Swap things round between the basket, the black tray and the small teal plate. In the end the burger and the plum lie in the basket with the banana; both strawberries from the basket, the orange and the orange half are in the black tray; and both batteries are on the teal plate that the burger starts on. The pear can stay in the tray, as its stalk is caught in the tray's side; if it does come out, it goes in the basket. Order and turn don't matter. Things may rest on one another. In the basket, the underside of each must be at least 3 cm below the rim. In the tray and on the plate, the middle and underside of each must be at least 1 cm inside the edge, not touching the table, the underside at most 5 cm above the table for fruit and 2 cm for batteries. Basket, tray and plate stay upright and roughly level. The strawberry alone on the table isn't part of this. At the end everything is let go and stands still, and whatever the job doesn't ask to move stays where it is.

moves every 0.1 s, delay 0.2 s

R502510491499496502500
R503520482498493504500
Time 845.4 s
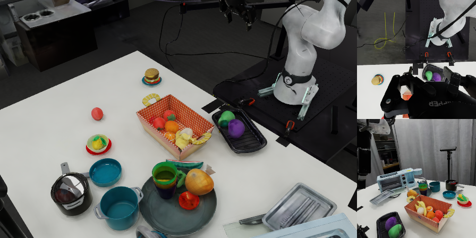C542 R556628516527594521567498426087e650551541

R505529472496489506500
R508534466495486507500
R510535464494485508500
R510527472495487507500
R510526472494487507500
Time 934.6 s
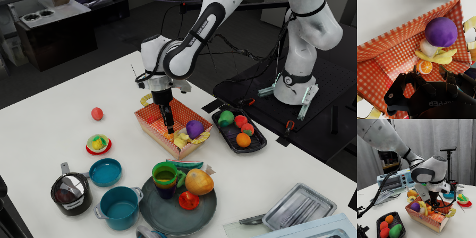C542 R492706456518594472524468408067e571571501

R495516495501500503500
R495513496501501503500
R495509498501501503500
R495506499501501503500
R495504499501501503500
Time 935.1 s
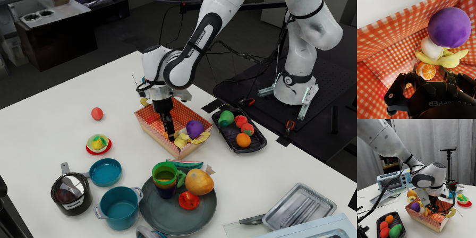C542 R492713454518594472525468408067e567575500

R495503500501501503500
R496502500501501503460
R496502500501501503460
R496502500501501503460
R496502500501501503460
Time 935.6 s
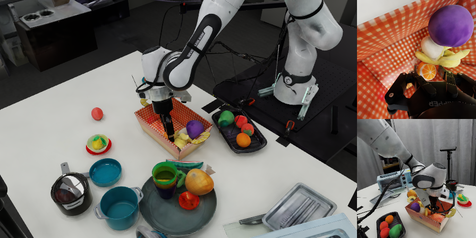C542 R492714454518594472525468408059e567575500

R496502500501501503460
R497502500501501503460
R499502500501501502460
R500502501
R501502501
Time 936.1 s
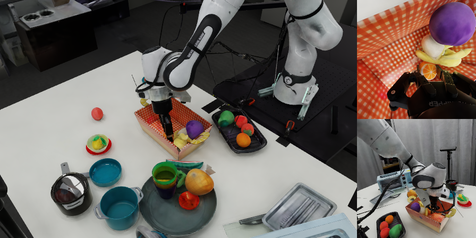C542 R491714453516595472525469408051e567575500

R501502501
R501502501
R504495505501500499490
R507488509502500498490
R506474513502500498490
R505460518
R507444521502500497490
R510434523502500497490
R514427523502500497490
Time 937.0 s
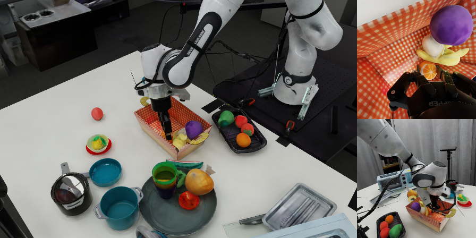C542 R489710455516595472525469408051e568574500

R518426523502500497490
R516436518502500498490
R513447514502500500490
R513467511
R514483511503501498490
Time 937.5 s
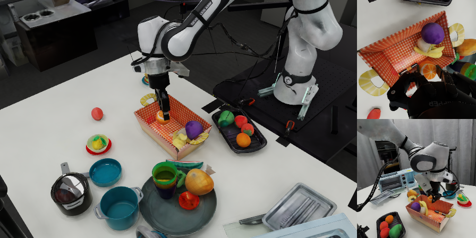C542 R488687458514594470526467409051e577564505

R515493511503501497490
R514496511503501496490
R513495510503501497490
R511494510503501497490
R511493510503501497490
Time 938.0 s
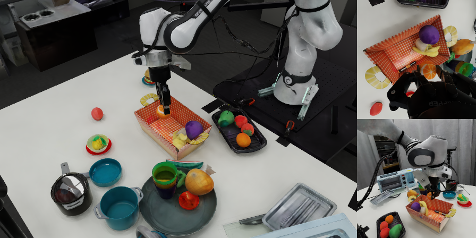C542 R488683458513594470526467409051e580561506

R511493510503500497490
R511493510503500497490
R511493510503500497490
R511493510503500497490
R511493510503500497490
R509493509503501498490
R507494507
R505496504
R504498502
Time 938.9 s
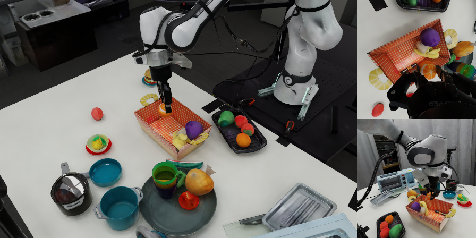C542 R490682460515595472526469408051e581561506

R503500501
R502500501
hold
hold
hold
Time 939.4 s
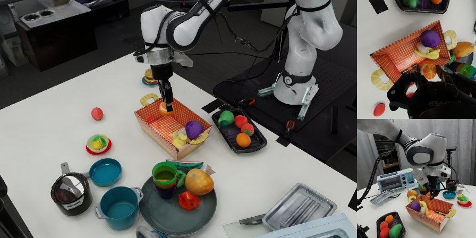C542 R491681461515595473525470408051e582560507

R514501501501504500490
R528502502502507500490
R540503503503511501490
R546503502504513503490
R550503502504514504490
R539501501503511504490
R539501502503511504490
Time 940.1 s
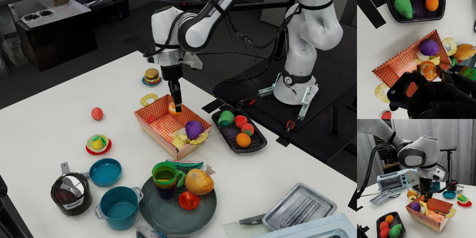C542 R501683462514596474515472405051e588556508

R540501503503512504490
R544503503504513504490
R535502502503511504490
R537501502503511504490
R538500502503512504490
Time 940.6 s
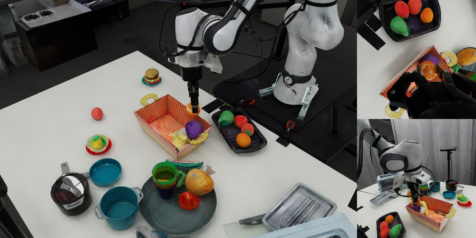C542 R517684464510597477501477403051e600550511

R543501503504513505490
R534500501503510505490
R536499501503511505490
R538499501503512505490
R542500502503513505490
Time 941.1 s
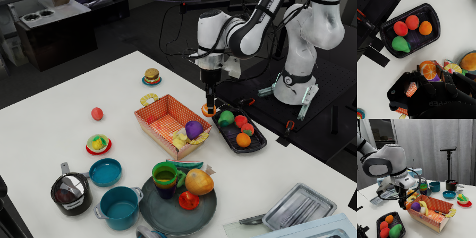C542 R532686465507598481487482402051e611547514

R534499501502510504490
R533505500502511505490
R532511500502512505490
R532516499503512505490
R524526496502509504490
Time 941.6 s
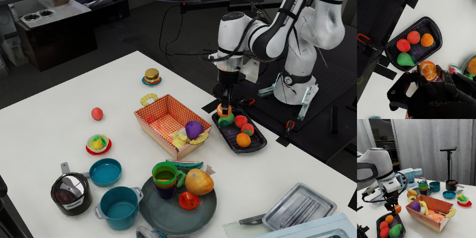C542 R546688467503599485473486405051e621546517

R514533493500505504490
R505536491499502503490
R499538490
R495537490
R493533490
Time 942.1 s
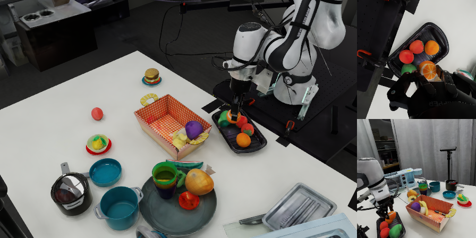C542 R556697467499599487465488407051e620546515

R491528489
R489523488
R489519488
R490517489
R490514490
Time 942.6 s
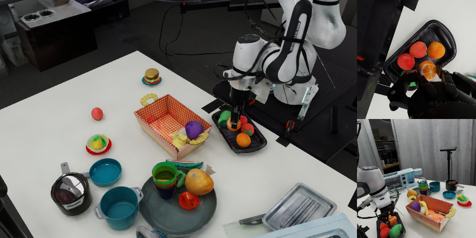C542 R557707467499599487464488407051e610548507

R491513492
R492513493500499501490
R493513494
R492511495
R491508494
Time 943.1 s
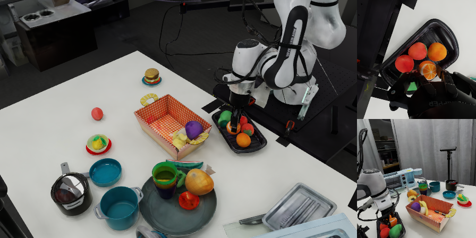C542 R557710466500599488464488407051e606550504

R491506494
R490505494
R490504494499499502514
R490504494499499502513
R490504494499499502513
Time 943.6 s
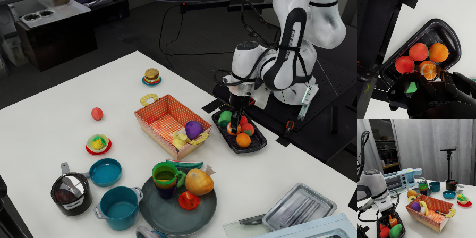C542 R557711466501599488464489407051e604551503

R491504494500499502507
R491505494
R492505495
R493504496
R494504497
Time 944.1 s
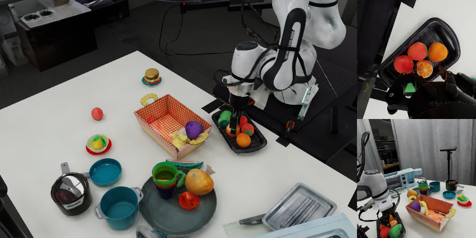C542 R557712465500599488464489407064e604551503

R494503497
R494503497
R494503497
R494503497
R494503497
R495503497
R496503498
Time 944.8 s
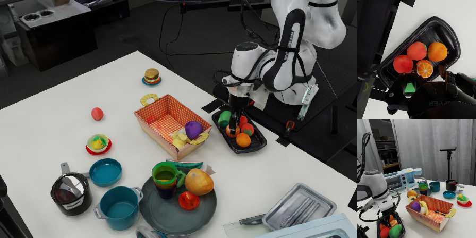C542 R556712465500599488464489407064e603551502

R497502499
R498501500
hold
hold
hold
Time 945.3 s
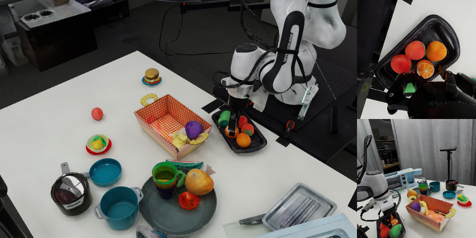C542 R555713464499599488464489407064e602552501

hold
hold
hold
hold
hold
hold
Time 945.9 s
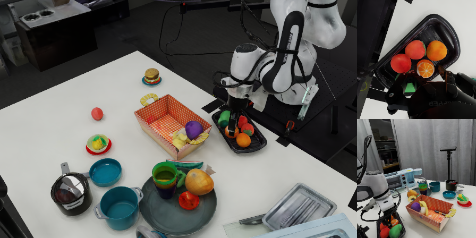C542 R555713464499599488465489407064e602552502

R503485504500500499500
R505471508501500498500
R495457520501497498500
R488446532501495498500
R484448540501494499500
R484454544501494499500
R485462543501493499500
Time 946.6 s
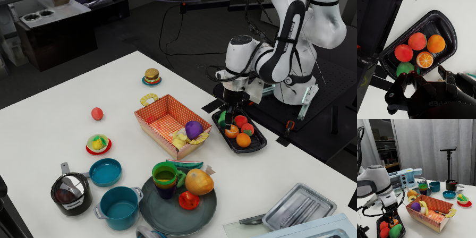C542 R549704468500599490471490405064e608549508

R493474533501494499500
R491476531501493498500
R488476531502492498500
R483473535502491498500
R486477529502493498500
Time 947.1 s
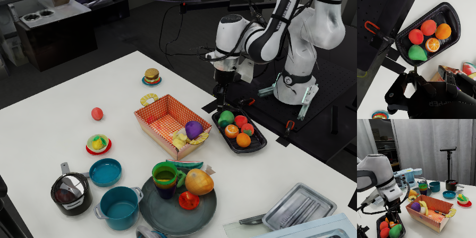C542 R541693480499599490479490403064e617546518

R484477531502493498500
R483478532502492498500
R479477536502491499500
R484481530502493498500
R483484531502493498521
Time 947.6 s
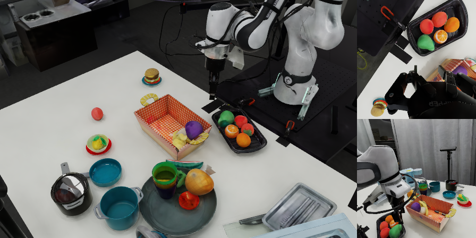C542 R532687490500600491489491401064e619546521

R481486532502492498521
R476488537502491498518
R481492531502493498508
R479496532503493497500
R477499533503492497500
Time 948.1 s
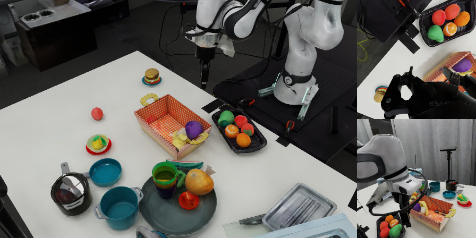C542 R523681501499600492498492400085e617546523

R472500537503491497500
R478501531503493497500
R477501532503493496500
R475501532502493496500
R471500535502492497500
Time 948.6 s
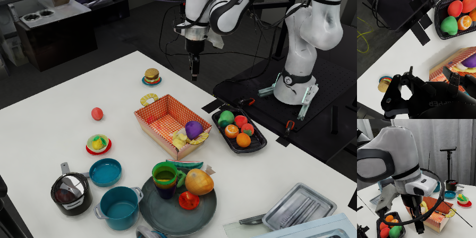C542 R513680512498600493508494401085e611547522

R477500529502494497500
R477501528501493496500
R475501528501492496500
R471501532500492497500
R477501526500494497500
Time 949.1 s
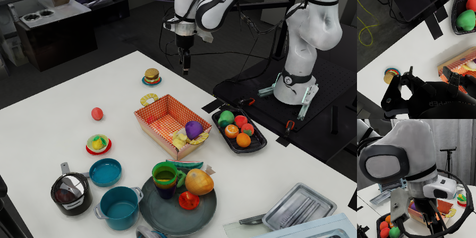C542 R504680523498600497517497402085e603549521

R476501527500494497500
R474501527500493497500
R470500531499492497500
R476501525499494497500
R475501526499494497500
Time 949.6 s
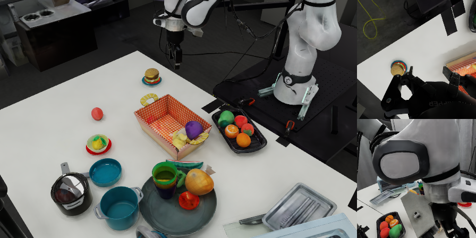C542 R493680534498600499527499404085e594552521

R473502527499494497500
R469501530499493497500
R475501524499494497500
R474502526499494497500
R472502526498493497500
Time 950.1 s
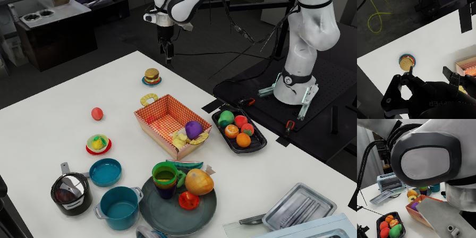C542 R483680545498600500536501407085e586556521

R468502530498492497500
R474502524498494497500
R476510521498495497500
R479517516497496498500
R480520513497496498500
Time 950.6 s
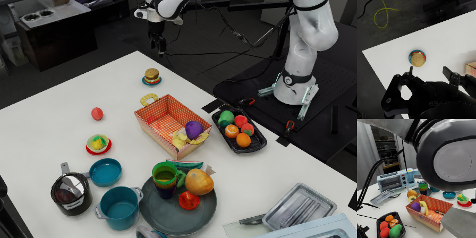C542 R473681556498600502545503411085e577562523

R482520512497496498500
R486515509497498498500
R490513504497499498500
R493512500496500499500
R496511498496500499500
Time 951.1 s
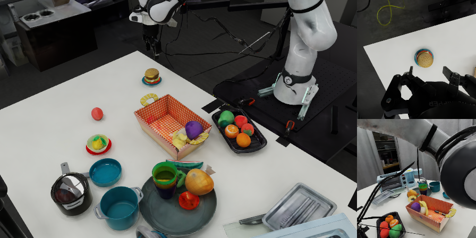C542 R468687562499600503550503413085e570568525

R497511497496501499500
R497510498496501500500
R496510498497501500500
R495510499497501500500
R495508499497501501500
